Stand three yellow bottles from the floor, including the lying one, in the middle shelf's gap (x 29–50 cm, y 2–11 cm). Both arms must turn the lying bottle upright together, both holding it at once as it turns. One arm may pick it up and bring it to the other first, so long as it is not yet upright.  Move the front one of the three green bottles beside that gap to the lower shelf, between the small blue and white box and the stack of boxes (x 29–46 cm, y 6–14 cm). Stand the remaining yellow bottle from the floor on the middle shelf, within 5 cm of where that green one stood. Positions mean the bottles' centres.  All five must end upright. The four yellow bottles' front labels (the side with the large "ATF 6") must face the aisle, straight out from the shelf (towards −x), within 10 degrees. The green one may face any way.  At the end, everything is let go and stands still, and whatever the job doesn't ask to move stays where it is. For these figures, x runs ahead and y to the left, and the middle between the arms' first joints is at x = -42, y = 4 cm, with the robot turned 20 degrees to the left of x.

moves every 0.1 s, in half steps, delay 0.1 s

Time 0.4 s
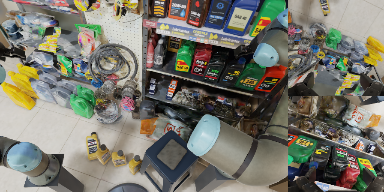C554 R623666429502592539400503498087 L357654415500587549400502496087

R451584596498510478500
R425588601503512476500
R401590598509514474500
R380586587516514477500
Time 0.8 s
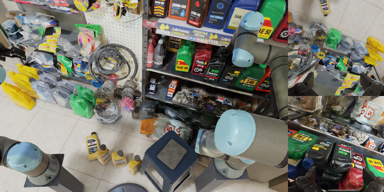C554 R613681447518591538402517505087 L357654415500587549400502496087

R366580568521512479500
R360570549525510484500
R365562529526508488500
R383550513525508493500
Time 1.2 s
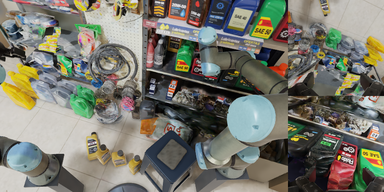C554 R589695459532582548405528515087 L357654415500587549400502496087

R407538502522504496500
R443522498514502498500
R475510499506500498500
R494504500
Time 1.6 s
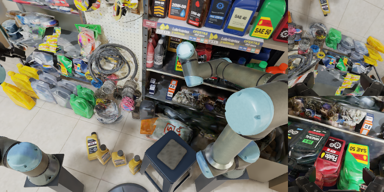C554 R574701459535574557406528521087 L357654415500587549400502496087

hold
hold
hold
R498498515504504499500
R492492550518512497500
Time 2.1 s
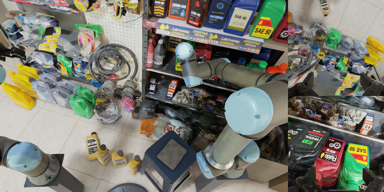C554 R574701460536574557407529522087 L357654415500587549400502496087

R481486593536524494500
R470488617552534493500
R457498617563540494500
R449514596566540497500
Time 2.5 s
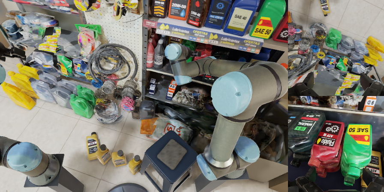C554 R570699476548558566413524542087 L357654415500587549400502496087

R446526566563536500500
R454532536553530503500
R468528513536518502500
R485516504517508501500
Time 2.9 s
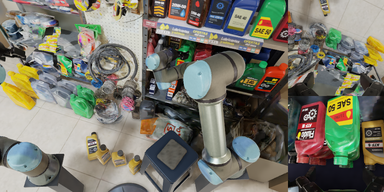C554 R561703487563532571425503566087 L357654415500587549400502496087

R496504501
hold
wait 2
R524512531
R573534587
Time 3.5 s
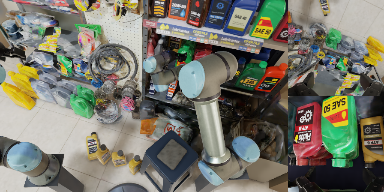C554 R560704488564529571426500567087 L357654415500587549400502496087

R596542607
R566528570
R520508519
hold
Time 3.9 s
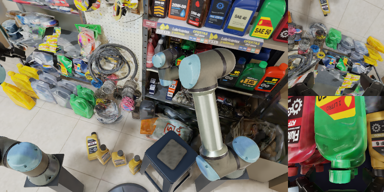C554 R573710502564529571426500567087 L357654415500587549400502496087

hold
hold
R501500502500500500460
R501500502500500500460
R501500502500500500460
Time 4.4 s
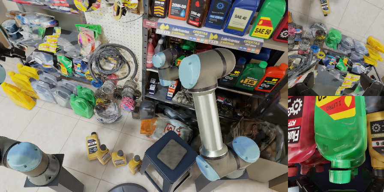C554 R573710502564529571426500567078 L357654415500587549400502497087

R501500502500500500460
R501500502500500500460
R501500502500500500460
R500500500500500500460
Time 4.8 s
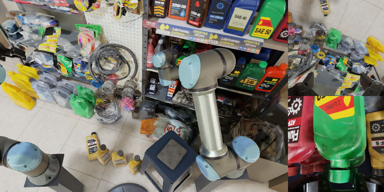C554 R573709502564529571426500567039 L357654415500587549400502497087

R500500500500500500461
R500494500500500500461
R500490500
R497482490
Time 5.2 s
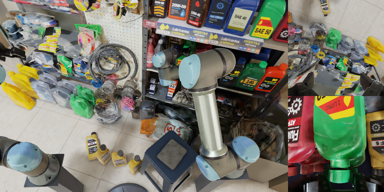C554 R573709502564529571426500567039 L357654415500587549400502497087

R495474483
R493470475
R490470474
R492476481
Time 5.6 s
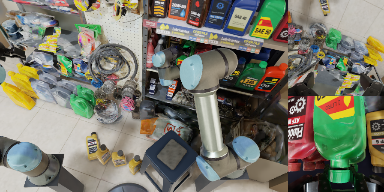C554 R572707499564529571426501567039 L357654415500587549400502497087

R495484491
R499490498
R499492498
R499492498
R499492498
R499494498
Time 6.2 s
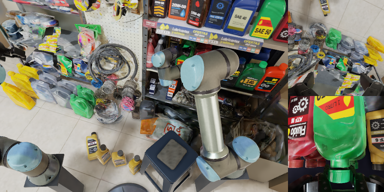C554 R571705498564529571426501567039 L357654415500587549400502497087

R499496498
hold
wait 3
R491500492498496501490
R466502468496484501490
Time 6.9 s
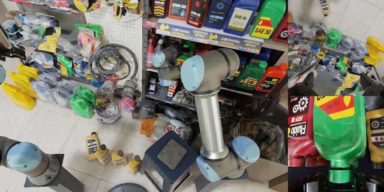C554 R571704497564529571426500567039 L357654415500587549400502497087

R432504432493466504490
R407506396491448505490
R395502370490438503490
R395498356492436500490
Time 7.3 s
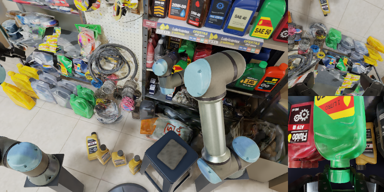C554 R559705484546534582413501549039 L357654415500587549400502497087

R405496355496440499490
R427494371498450499490
R453496412499466498490
R478498461500486500490
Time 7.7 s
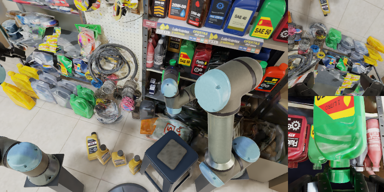C554 R543704459515536592401502515039 L357654415500587549400502497087

R493502492
hold
hold
hold
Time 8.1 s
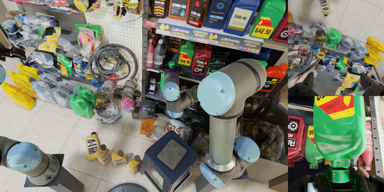C554 R542704456511536593401502512039 L357654415500587549400502497087

R496508507498498501490
R484528523498492501490
R469558544496486501490
R454592565497478503490
R447620576497472505490
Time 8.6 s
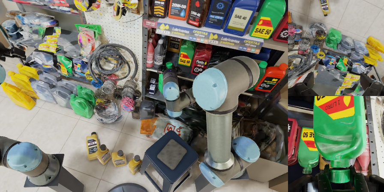C554 R538711461505537593400501505039 L357654415500587549400502497087

R446644580499466504490
R448662573499464504490
R455674559501460504490
R462682540504458505490
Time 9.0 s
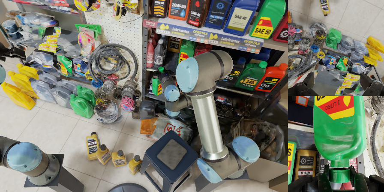C554 R528737475485538591401498484039 L357654415500587549400502497087

R473680516507458504490
R483672492509462504490
R489658470511464501490
R495638456511468501490
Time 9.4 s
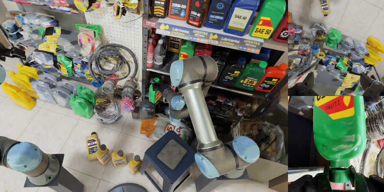C554 R523769477461533586409497459039 L357654415500587549400502497087

R498614451509472502490
R501586454506480500490
R499552469504486501490
R500522485502494499490
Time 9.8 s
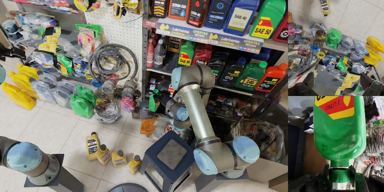C554 R522788469447528580417499445039 L357654415500587549400502497087

R501504498
hold
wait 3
R505504526
R519514588
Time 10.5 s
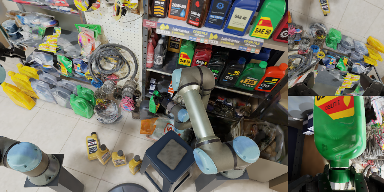C554 R522790468445528579418499443039 L357654415500587549400502497087

R543522662502500501490
R567520708
R577512698
R562502640501502502490
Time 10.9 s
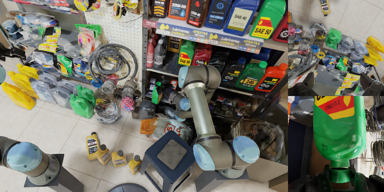C554 R530793496445527579418500443039 L357654415500587549400502497087

R532502566
R508504514
R500504500
hold
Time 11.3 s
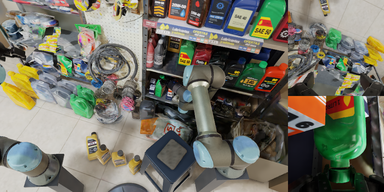C554 R536793509446526580417499444039 L357654415500587549400502497087

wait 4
R500506500
R500508500
R500510500
R500508500
R500506500
R500504500
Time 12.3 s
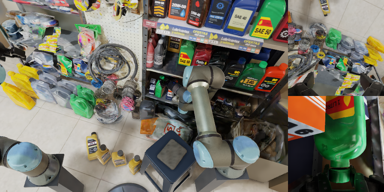C554 R536794509446526580417499444039 L357654415500587549400502497087

R499504498500500500526
R499504498500500500526
R499492498500500500526
R499480498500500500519
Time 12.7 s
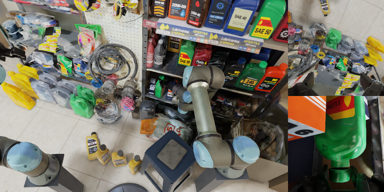C554 R536795509446526580417499444052 L357654415500587549400502497087

R499480498500500500506
R500488500
hold
hold
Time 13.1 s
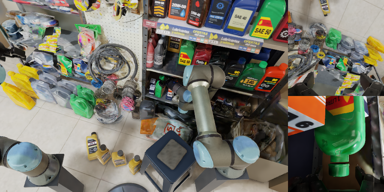C554 R536792509446526580417499444064 L357654415500587549400502497087

R504496478494496495500
R510492435486490487500
R512490413483488486500
R508492443489492491500
R503498482
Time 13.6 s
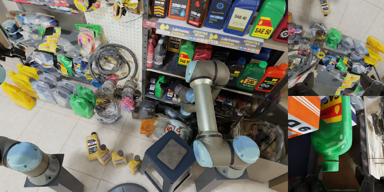C554 R537791498443535575420500440064 L357654415500587549400502497087

hold
hold
hold
R478502488496498501500
R415506452480490504500
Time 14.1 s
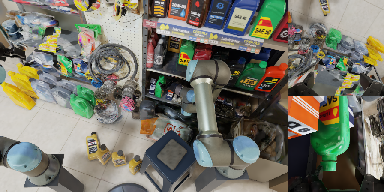C554 R537791497443536574421500439064 L357654415500587549400502497087

R331512391460482505500
R266516320440474503500
R335512365459482502500
R337514320453480495500
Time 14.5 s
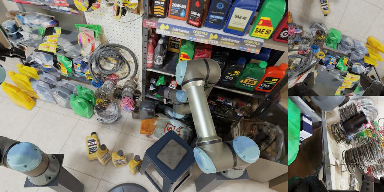C554 R508793477435551556428482433064 L357654415500587549400502497087

R337520262444478487500
R356516284450480487500
R395514283458484483500
R422518269461484480500
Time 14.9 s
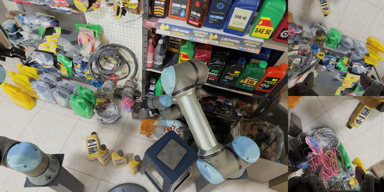C554 R483796441433568530434466433064 L357654415500587549400502497087

R431512293466484483500
R468508347477488484500
R485506400484492488500
R487504414489494491500
